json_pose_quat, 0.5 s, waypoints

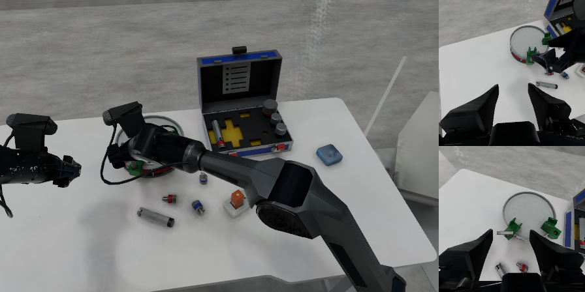R 390 160 149, 59 32 -75, 42 -91 -6, 71. L 300 294 205, 57 -13 -81, -22 -98 0, 56. Camera -107 13 723, 65 -8 -76, -10 -99 2
{"right": {"position": [0.390, 0.160, 0.149], "rotation": [0.102, -0.915, -0.189, -0.342], "gripper": 0.071}, "left": {"position": [0.300, 0.294, 0.205], "rotation": [0.034, 0.947, -0.103, 0.302], "gripper": 0.056}}

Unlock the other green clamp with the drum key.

{"right": {"position": [0.392, 0.176, 0.141], "rotation": [0.091, -0.898, -0.224, -0.369], "gripper": 0.072}, "left": {"rotation": [0.033, 0.947, -0.106, 0.302], "gripper": 0.057}}
